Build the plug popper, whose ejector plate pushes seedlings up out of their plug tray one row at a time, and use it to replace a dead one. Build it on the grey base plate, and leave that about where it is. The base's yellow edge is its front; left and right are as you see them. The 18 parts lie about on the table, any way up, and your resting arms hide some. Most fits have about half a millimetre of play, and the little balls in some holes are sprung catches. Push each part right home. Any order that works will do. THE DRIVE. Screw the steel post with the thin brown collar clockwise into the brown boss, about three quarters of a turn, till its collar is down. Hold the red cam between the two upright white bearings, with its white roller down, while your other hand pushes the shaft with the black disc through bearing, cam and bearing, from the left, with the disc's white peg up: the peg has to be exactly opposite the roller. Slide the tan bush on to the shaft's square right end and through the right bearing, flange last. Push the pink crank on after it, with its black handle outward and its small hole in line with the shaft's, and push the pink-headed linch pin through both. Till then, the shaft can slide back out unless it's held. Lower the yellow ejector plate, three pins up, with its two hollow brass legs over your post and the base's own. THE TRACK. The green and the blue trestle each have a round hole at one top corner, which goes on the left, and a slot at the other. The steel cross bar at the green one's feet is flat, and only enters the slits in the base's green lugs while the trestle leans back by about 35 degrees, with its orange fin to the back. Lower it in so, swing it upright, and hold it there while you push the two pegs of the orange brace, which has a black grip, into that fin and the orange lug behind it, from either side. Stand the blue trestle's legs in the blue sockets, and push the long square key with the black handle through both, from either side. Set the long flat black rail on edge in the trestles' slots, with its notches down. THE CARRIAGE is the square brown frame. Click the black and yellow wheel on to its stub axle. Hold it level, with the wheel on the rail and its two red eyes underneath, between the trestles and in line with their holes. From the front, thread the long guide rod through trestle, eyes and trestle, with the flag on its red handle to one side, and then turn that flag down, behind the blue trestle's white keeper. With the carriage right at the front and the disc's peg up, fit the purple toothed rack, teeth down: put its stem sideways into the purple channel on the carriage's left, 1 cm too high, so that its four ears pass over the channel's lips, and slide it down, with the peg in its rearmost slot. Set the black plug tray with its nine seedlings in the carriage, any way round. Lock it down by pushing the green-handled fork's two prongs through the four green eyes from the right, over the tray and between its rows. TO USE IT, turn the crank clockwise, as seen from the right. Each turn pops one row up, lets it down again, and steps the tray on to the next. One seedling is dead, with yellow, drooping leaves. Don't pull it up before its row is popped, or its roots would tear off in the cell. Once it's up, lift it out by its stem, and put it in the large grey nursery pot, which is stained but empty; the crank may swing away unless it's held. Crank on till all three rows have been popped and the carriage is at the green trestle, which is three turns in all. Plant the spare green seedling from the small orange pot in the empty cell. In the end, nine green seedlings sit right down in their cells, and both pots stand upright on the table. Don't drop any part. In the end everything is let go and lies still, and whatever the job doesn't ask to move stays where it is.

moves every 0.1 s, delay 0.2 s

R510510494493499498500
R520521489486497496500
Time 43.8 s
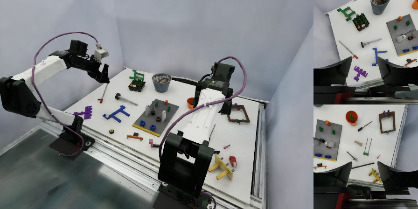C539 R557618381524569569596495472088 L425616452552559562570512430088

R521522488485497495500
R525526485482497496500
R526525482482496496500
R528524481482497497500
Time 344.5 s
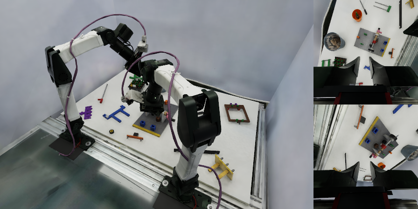C539 R497628388478596517481479596036 L479603440574567498490509401032

R495510511493480492500 L471473519507483486500
R495512511493479491500 L469473520510482486500
R495509510493480492500 L471479519510483488500
R496515515493480492500 L466480519513481489500
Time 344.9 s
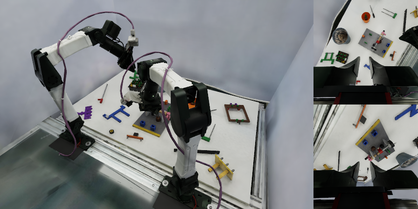C539 R495631395481598511465483592036 L470599444579560511505511401032

R499518518492479492500 L463482519516479489500
R500516515492482493500 L466487519515481492500
R504520519492486494500 L465490517517481493500
R508523519491490495500 L468492517519482494500
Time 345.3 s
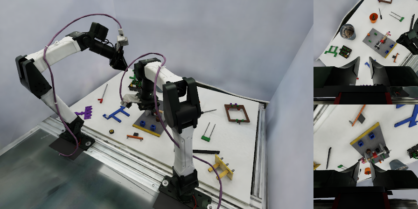C539 R491636403485599505448488585036 L459598445581553526521515403032

R511525524491493495500 L465501514519481495500
R513519515492495496500 L473496515516484496500
R518516511493498496500 L479496512515488497500
R521509506494501497500 L485498510513491497500
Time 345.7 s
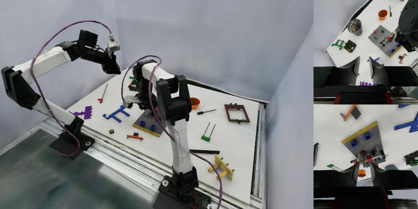C539 R490644412488599500440493580036 L449602445577548541534524409032

R522506509495503498500 L485508505510492499500
R522509509495504498500 L485507503509493499500
R519510505494503498500 L488500505510493498500
R516508502495502498500 L490497507510494498500
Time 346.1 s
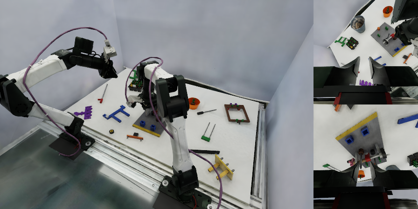C539 R493647418489599500441494581036 L445606443575546547538528412032

R513504502496501499500 L492497508510495499500
R513503501496501499500 L493496508509495499500
R512502500496501499500 L495494509509496499500
R511502495495500499500 L496492509508497499500
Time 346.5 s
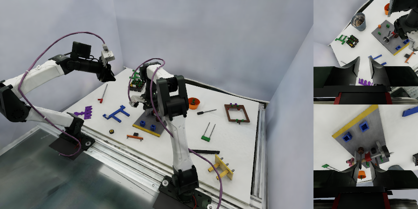C539 R496650420490599499443495582036 L442609442574545550540530413032

R511502490494500498500 L498489509507497498500
R510501487493500498500 L499489509507498498500
R510501487493500498500 L499489508507498498500
R510500488493500498500 L499489508507498498500
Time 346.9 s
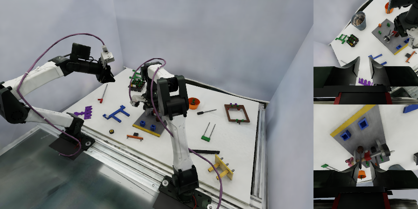C539 R497650421490599499444495583036 L442610441574545550540531414032

R510500488493500498500 L499489508507498498500
R510501488493500498500 L499489508507498498500
R510501488493500498500 L499489508507498498500
R510500488494500498500 L499490508506498498500
R510500488494500498500 L499493507505498499500
R510501488494500498500 L498497506503498500500
R510501488494500498500 L498499504
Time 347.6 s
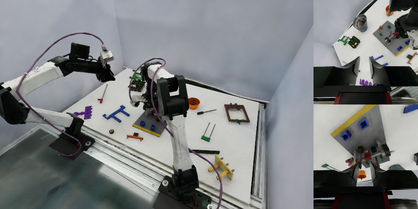C539 R497650421490599499444496583036 L442608442574542552541533415032

R510501488494500498500 L498500504
R510501488494500498500 L498501503
R510501488494500499500 L498501503
R509501488494500499500 L498501503
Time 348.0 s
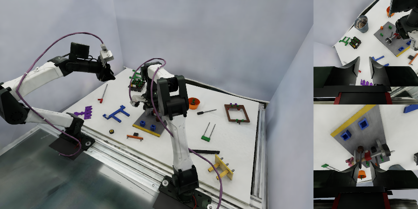C539 R497650421490599499444496583036 L442607443574541553541535416032

R507500489494500499500 L498501503
R504500490495499499500 L498501503
R503500491496499499500 L498501503
R502500493496499499500 L498501502
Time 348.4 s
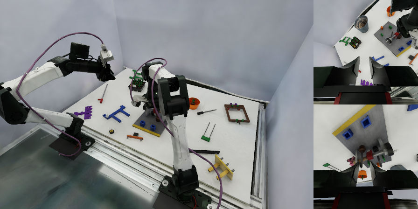C539 R499650420491600497444498583036 L442607443574541553541535416032

R502500493497500500500 L499500502
R502500493497500500500
R502500494497500500500
R502500494497500500500
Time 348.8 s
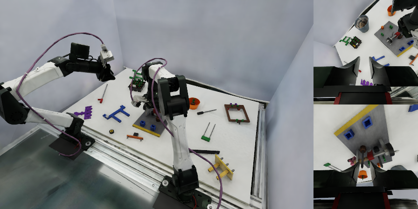C539 R499651420491600496444498583036 L442608443574541554542535416032

R502500494497500500500
R502500494497500500500
R502500494497500500500
R502500494497500500500
R502500496
R501500497
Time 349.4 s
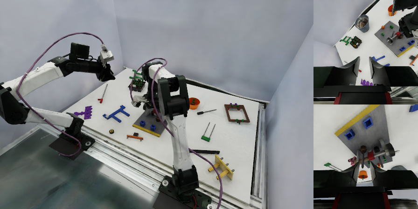C539 R499651419491599495444499583036 L442608443573541554542535416032

hold
hold
R499500499499499500464
R499500499499499500464
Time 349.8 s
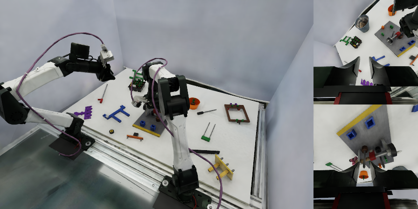C539 R500651418492599494444501583036 L442608443573541554542535416032

R499500500500500500476
R499500500500500500493
R499500500500500500493
R499500500500500500493
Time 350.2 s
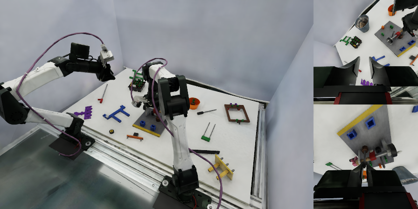C539 R500651418492599493444501583008 L442608443573541554542535416032

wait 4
R499502500500505501493
R499505501500509501493
R498505501500516501493
R497506500500521501493
R497506500500526500493
R496506501500528500493
R497506501499530500493
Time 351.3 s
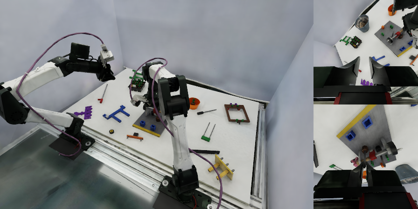C539 R500651418491599495454500589008 L442608443573541554542535416032

R498506502499531500493
R499506503499531500493
R499506503499532500493
R499506503499532500493
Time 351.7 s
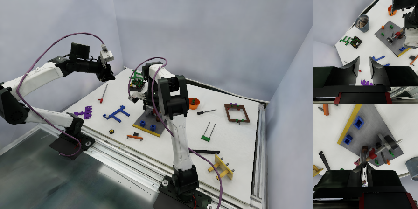C539 R500651418489599497478500597008 L442608443573541554542535416032

R498506503499532500493
R498506503500532500493
R499506503500532500493
R499506503500532500493
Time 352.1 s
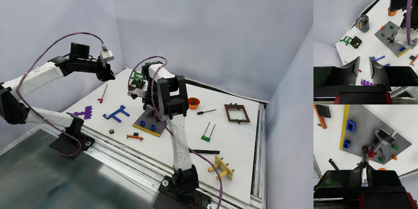C539 R500651418489599500504500600008 L442607443573541554542535417032

R499506503500532501493
R499506504499532501493
R499506504499532501493
R499506504499532501493
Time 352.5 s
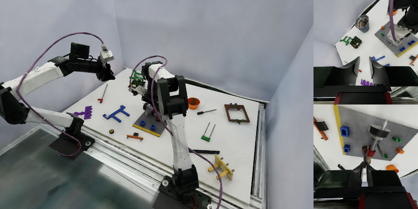C539 R500651418490599504531500595008 L442607443573541554542535417032

R499506504500532500493
R499506504500532500493
R500506504500533500493
R500506504500533501493
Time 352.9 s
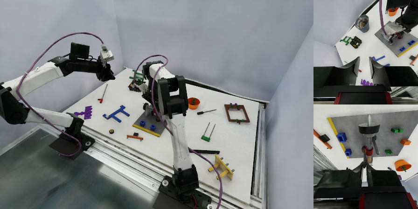C539 R500651419491599506555500584008 L442607443573541554542535417032

R500506504500533501493
R500506504500532501493
R500506505500532500493
R500506505500532500493
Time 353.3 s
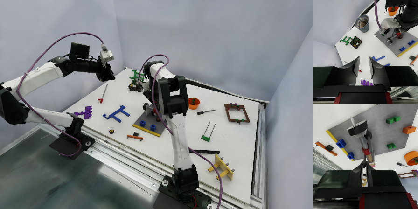C539 R500651419492599509576500566008 L442607443573541554542535417032

R500506505500532500493
R501506504500532500493
R501506505500532500493
R501506505500533500493
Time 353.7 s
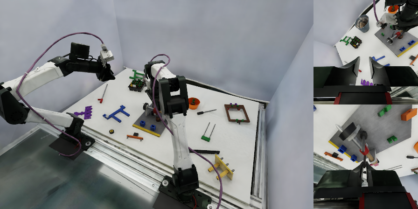C539 R500651419495599510590500543008 L442607443573541554542535417032

R501506505500533500493
R501506505500533500493
R500506504500532500493
R500506504500532500493
